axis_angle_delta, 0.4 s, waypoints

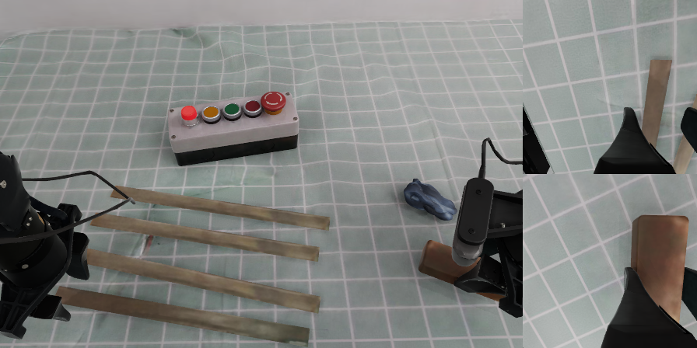R 237 -198 52, 13 31 -94, 90 -44 -2, 38. L 222 266 51, -2 1 -100, 98 -19 -2, 42. Camera 30 31 517, 60 2 -80, -2 -100 -3

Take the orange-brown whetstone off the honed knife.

right position: 0.0 0.2 -3.2; rotation: -0.61 -0.61 -0.50 0.3; gripper: 3.2
left position: 0.9 0.0 -3.8; rotation: -0.07 -1.00 -0.03 0.5; gripper: 4.2
